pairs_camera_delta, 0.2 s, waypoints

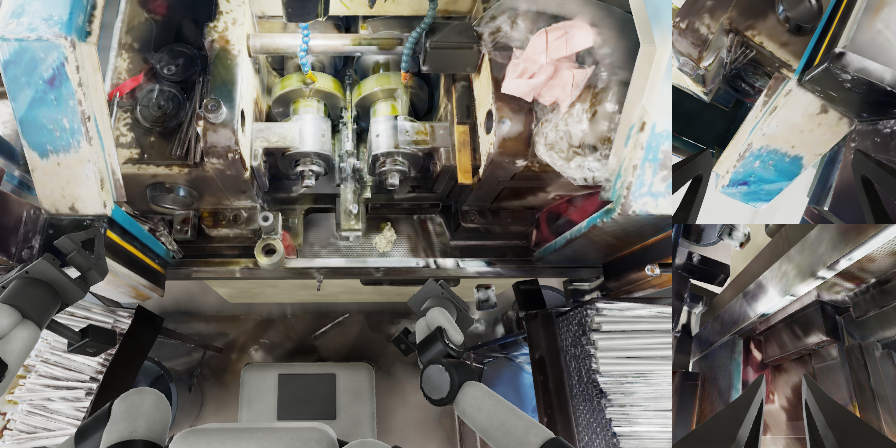R 213 133 886, 40 -20 89, -70 -70 16, 23. L -353 38 631, -2 -52 85, -84 46 27, 89. Camera 1080, 0 -33 -94

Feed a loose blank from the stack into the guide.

R: position x=+54 y=+11 z=-18 rotation rx=+3.5 ry=+3.8 rz=+8.3 grip=+1
